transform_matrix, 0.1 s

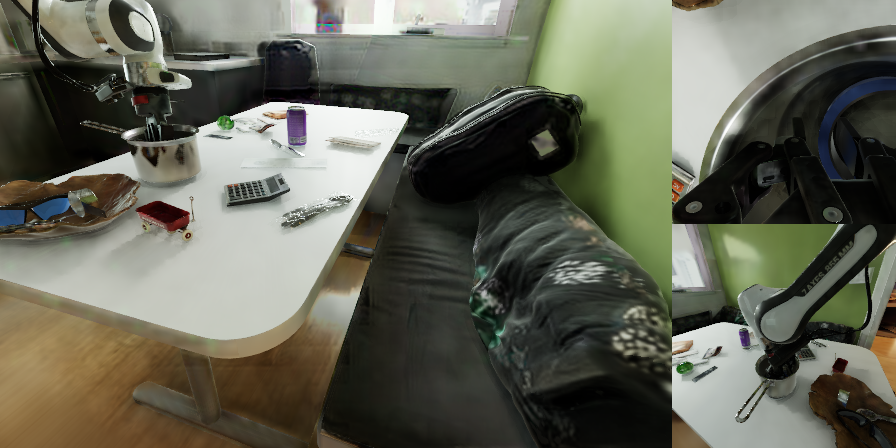R 570 290 45, -15 -27 -95, 5 96 -28, 29. Camera 266 -514 324, 66 56 -50, 65 -76 3
matrix: -0.987 0.049 -0.154 0.570 0.089 0.959 -0.270 0.290 0.135 -0.280 -0.951 0.045; gripper: 0.029

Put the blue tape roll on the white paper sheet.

matrix: -0.990 0.047 -0.130 0.577 0.080 0.960 -0.267 0.291 0.112 -0.275 -0.955 0.037; gripper: 0.000
